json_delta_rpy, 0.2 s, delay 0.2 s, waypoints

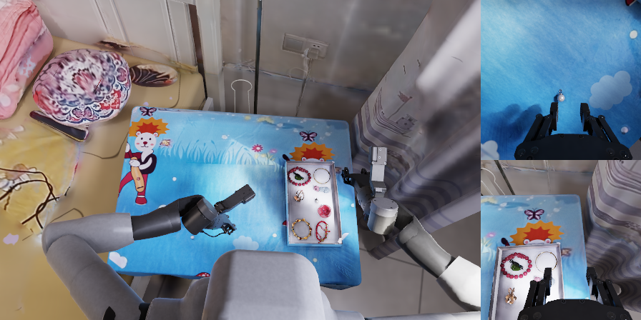R 469 -298 379, 75 0 -67, 0 -100 0, 46. L 322 76 249, 22 -26 -94, -77 -64 0, 29. Camera 6 32 1410, 42 2 -91, 6 -100 1

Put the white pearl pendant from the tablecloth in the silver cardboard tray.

{"right": {"position": {"x": -0.8, "y": -0.7, "z": 0.4}}, "left": {"position": {"x": -2.8, "y": 13.8, "z": -0.1}, "rotation": {"roll": -0.2, "pitch": 0.2, "yaw": 1.8}, "grip": 0.41}}
